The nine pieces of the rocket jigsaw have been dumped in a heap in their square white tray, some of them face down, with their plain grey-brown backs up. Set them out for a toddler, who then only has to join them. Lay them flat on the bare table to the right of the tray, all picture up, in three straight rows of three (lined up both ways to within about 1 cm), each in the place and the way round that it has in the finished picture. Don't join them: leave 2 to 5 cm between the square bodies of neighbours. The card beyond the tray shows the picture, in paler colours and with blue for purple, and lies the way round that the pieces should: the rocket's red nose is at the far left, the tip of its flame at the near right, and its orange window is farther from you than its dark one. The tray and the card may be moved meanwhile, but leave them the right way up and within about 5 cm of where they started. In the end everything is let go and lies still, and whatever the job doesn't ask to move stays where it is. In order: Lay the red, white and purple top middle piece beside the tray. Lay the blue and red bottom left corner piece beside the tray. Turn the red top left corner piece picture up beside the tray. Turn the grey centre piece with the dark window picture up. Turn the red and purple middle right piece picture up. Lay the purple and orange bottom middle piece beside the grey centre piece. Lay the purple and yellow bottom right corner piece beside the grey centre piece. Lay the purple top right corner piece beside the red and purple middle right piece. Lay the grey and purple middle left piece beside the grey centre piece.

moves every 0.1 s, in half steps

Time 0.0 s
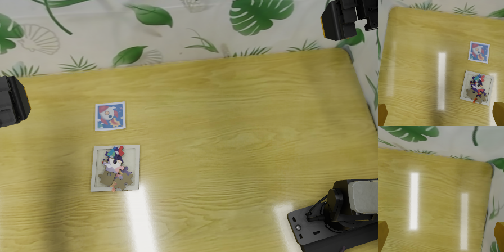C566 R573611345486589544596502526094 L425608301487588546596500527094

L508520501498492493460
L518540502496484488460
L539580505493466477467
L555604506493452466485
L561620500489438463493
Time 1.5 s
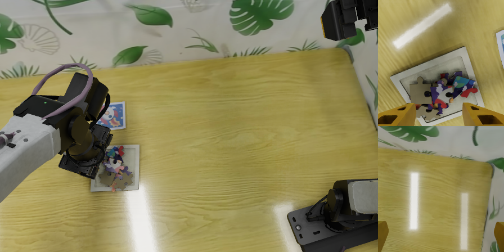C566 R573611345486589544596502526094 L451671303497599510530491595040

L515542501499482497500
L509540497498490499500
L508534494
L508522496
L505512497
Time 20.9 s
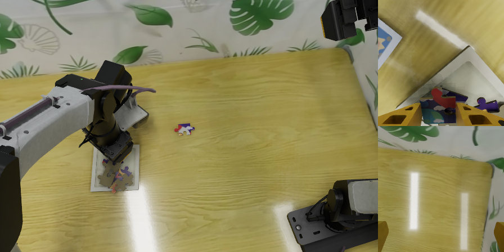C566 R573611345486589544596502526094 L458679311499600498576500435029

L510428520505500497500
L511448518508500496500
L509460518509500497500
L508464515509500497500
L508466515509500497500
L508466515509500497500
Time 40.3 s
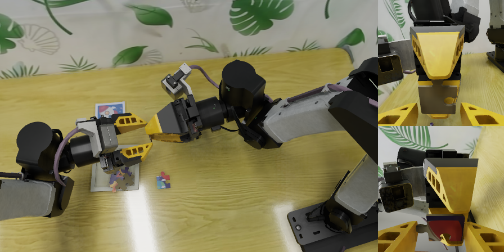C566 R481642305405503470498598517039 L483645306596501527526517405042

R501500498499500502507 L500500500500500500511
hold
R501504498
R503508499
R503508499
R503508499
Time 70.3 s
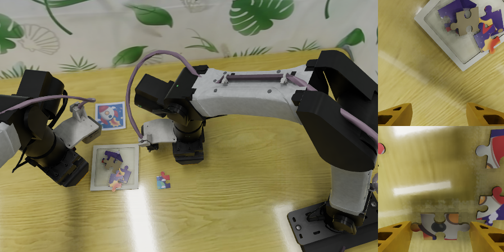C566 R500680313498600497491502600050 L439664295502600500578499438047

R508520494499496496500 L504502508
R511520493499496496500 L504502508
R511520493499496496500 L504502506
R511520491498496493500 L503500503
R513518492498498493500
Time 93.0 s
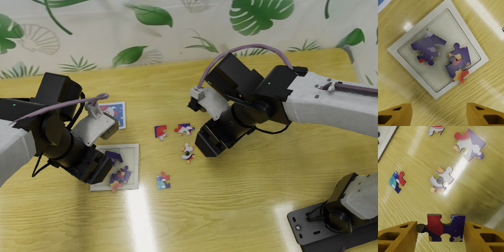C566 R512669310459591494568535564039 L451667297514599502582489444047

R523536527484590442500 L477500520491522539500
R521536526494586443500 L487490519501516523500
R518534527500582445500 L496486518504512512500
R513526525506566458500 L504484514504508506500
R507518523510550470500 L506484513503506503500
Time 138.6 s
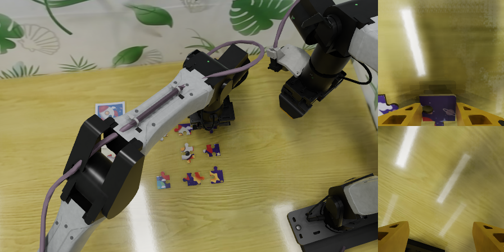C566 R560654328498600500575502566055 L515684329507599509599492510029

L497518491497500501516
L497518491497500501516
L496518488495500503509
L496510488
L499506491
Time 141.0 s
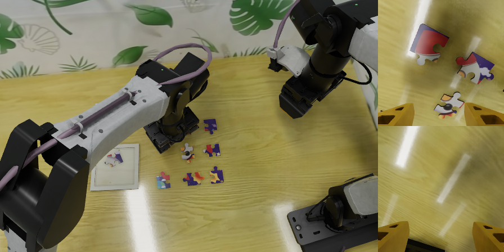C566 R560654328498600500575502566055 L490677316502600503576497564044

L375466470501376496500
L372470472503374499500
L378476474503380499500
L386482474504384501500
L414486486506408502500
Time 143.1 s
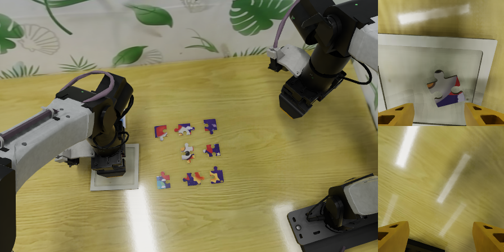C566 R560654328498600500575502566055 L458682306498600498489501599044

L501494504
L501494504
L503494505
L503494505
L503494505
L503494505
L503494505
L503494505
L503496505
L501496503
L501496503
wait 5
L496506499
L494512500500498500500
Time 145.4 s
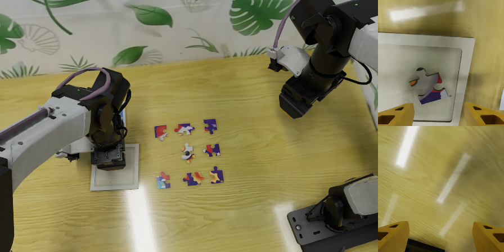C566 R560654328498600500575502566055 L458681310500600504487496599044

L489534475491502503500
L488534473491502503500
L488532473488500504500
L489530471488500504500
L490528473488500504500
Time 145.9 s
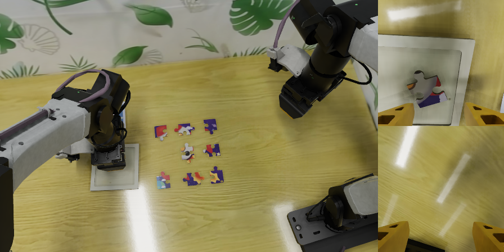C566 R560654328498600500575502566055 L458682310500600505487495599044

L490528473488500504500
L490528473488500504500
L490528473488500504500
L491526476491500503500
L493522483491500503500
L497514491495500503500
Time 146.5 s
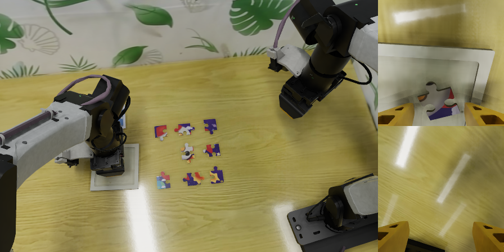C566 R560654328498600500575502566055 L457685307499600501487499599044

L499506497
hold
hold
L500500500500500500491
L500502500500500500491
L500502500500500500485
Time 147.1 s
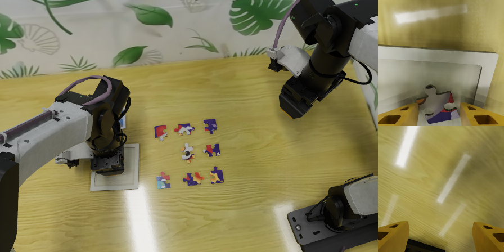C566 R560654328498600500575502566055 L457686307498600500487499599036

L500502500500500500490
L500502500500500500495
hold
L502488511505500497500
L506476521509500497500
L509462530515502494507
L513448538522500492500
L510430533512500496500
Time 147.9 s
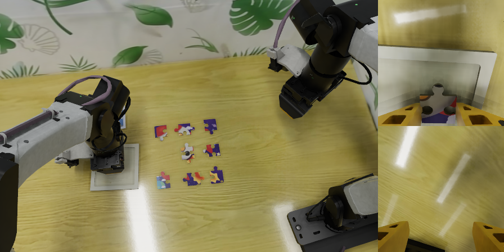C566 R560654328498600500575502566055 L457685308498600501487499599029

L509416524505500497500
L508420522503500499500
L506432519503500499500
L506448519507500498500
L508460522509500497500
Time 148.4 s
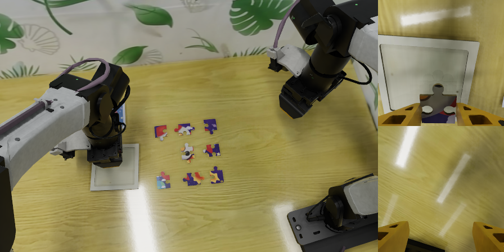C566 R560654328498600500575502566055 L457677308497600497487503599029

L506468519509500497500
L506468519509500497500
L507468517509500497500
L506468519509500497500
L506472515508500496500
L503478509507500498500
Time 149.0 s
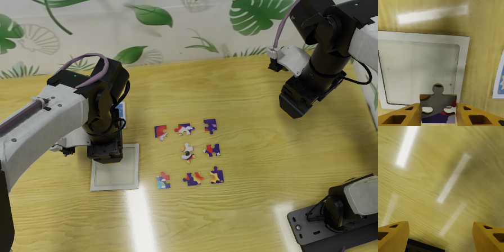C566 R560654328498600500575502566055 L458674310498600500487500599029

L501486504
L500494500
hold
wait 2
L504500499498516499500
L509498499499530497500
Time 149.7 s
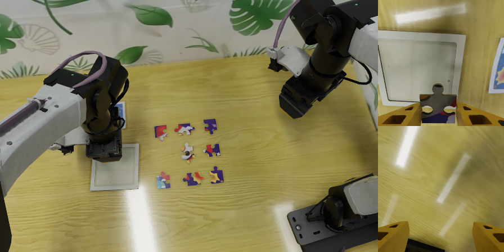C566 R560654328498600500575502566055 L458673310498600501490499599029

L518498502501562498500
L527498501499588497500
L534498501499606496500
L541500497499618496500
L542504493497622497500
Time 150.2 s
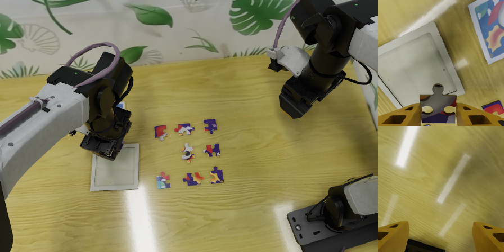C566 R560654328498600500575502566055 L460671311499600502534498594029

L544506494497624497500
L544508494497624497500
L544514494497624497500
L545516492496624499500
L545520492496626499500
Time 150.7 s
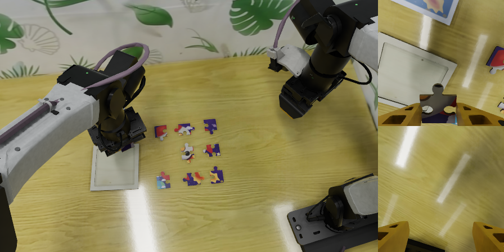C566 R560654328498600500575502566055 L468669311503600505591496540029

L545524492496626499500
L543528491494626500500
L543530491496624501500
L545528492496624499500
L546530490496626499500
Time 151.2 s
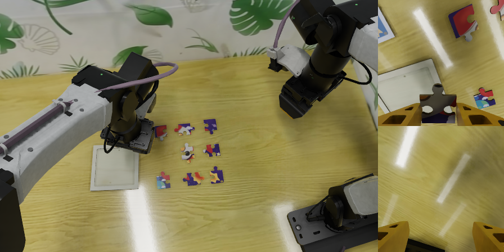C566 R560654328498600500575502566055 L473670310504600504595498468029

L547532493498626499500
L545534492498626499500
L544536494499626497500
L543538498499620496500
L541540497499616496500
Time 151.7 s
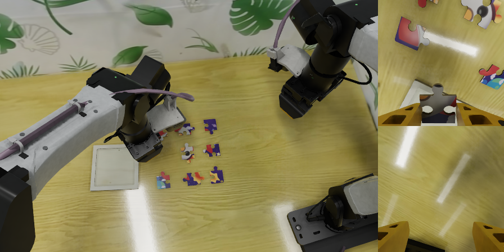C566 R560654328498600500575502566055 L477671309504600502555499417029

L536540493499594497500
L532536494497574497500
L530546491495548496500
L530558491495528496500
L529562489492516497500
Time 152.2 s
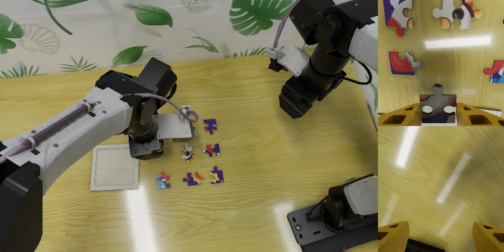C566 R560654328498600500575502566056 L480675311506600505517504401029

L522564478488510498500
L513558473487508500500
L511550472487506500500
L510546470485506499500
L511544472487506500500
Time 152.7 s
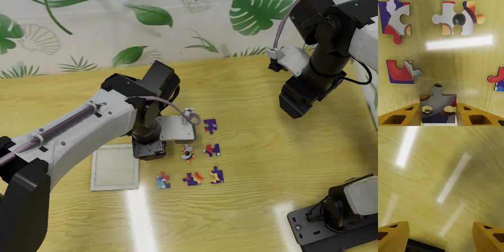C566 R560654328498600500575502566056 L481677312507600505515504401029

L511544472487506500500
L511544472487506500500
L506536475487504500500
L504520487492502499500
L503506497
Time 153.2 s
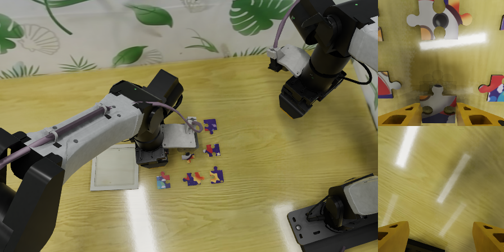C566 R560654328498600500575502566056 L482682308506600499513498401029

hold
hold
hold
hold
L506506502
L508510503
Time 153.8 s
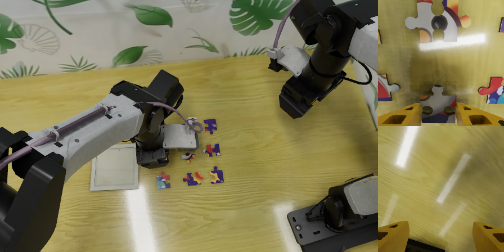C566 R560654328498600500575502566056 L483683308507600499513498401029

L510512501499502502500
L508508501
L507506504
L508506507
L508504509
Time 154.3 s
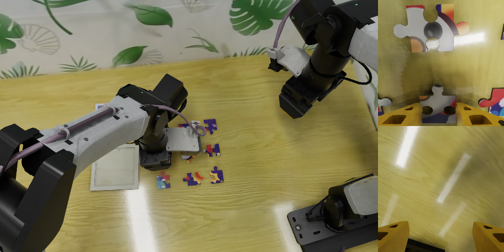C566 R560654328498600500575502566056 L484686308506600497511497401029

L504504506
L504502506
L504500506
L502500507
L502500507502498501516
L503500505502498501516
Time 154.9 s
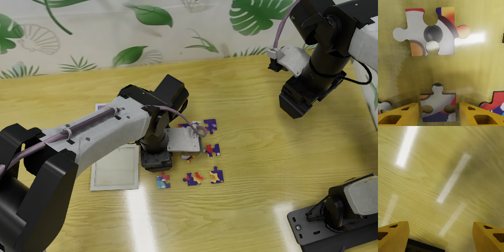C566 R560654328498600500575502566056 L484686308506600498511497401035

L503500505502498501509
L501500504
L501500504
L501500504
L501500504
L501500504
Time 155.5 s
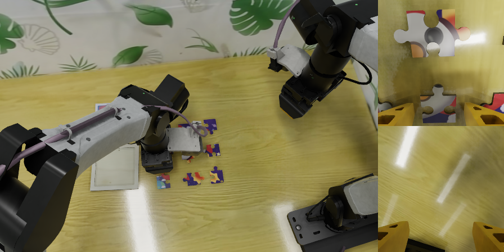C566 R560654328498600500575502566056 L485686308506600498511497401044

L501500504
hold
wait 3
L503488509505500497500
L509474518508500494500
L513460523513500492500
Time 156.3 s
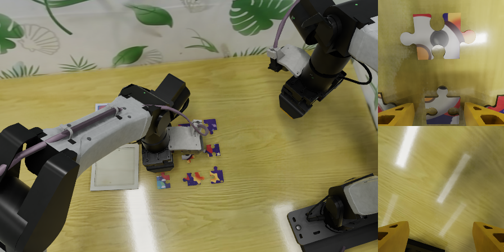C566 R560654328498600500575502566056 L485686309507600499512499401044

L518446529516500491500
L502432520514500490500
L488416511513500492500
L445396494506464494500
L411382483501426496500
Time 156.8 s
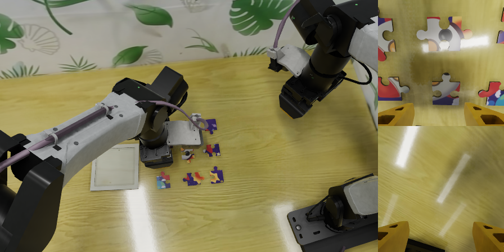C566 R560654328498600500575502566056 L483677309508600502518501402044

L375394475499394497500
L357418462496378501500
L350444450492372504500
L349456447491370503500
L357464448492374504500
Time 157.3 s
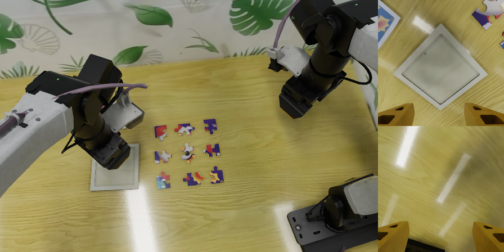C566 R560654328498600500575502566056 L459665304504600501576497435044

L364466448494380504500
L396472457497406503500
L425476464499430504500
L460482474499460502500
L477486475499478502500
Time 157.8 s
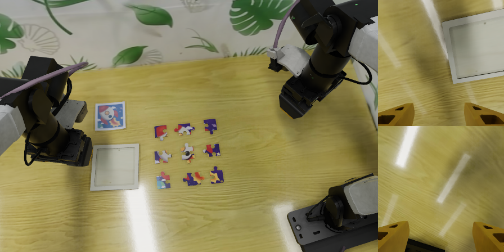C566 R560654328498600500575502566056 L441662299502600498599498487044

L486488478502488501500
L486488480502492501500
L486488480502494501500
L487486481502494501500
L490488486
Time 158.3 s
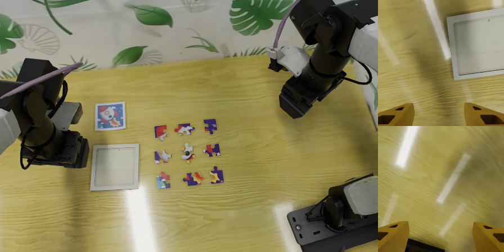C566 R560654328498600499575502566056 L439660298502600499600498491044

L494494492
L496500494
L497502497
hold
hold
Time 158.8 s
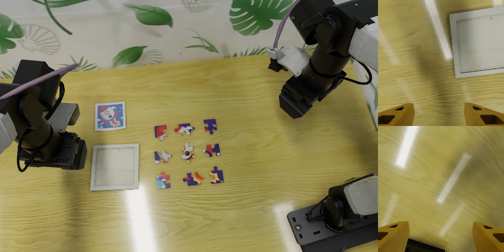C566 R560654328498600499575502566056 L439660297502600499600498492044

hold
hold
hold
hold
hold
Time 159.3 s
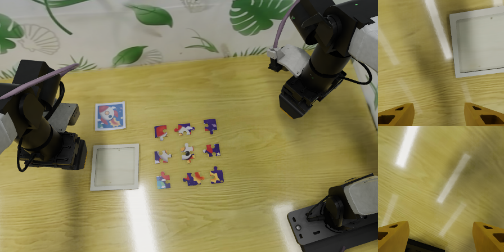C566 R560654328498600499575502566056 L439660297502600499600498493044

hold
hold
hold
hold
hold
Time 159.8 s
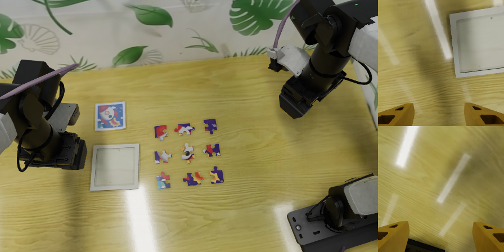C566 R560654328498600499575502566056 L439660297502600499600498493044

done
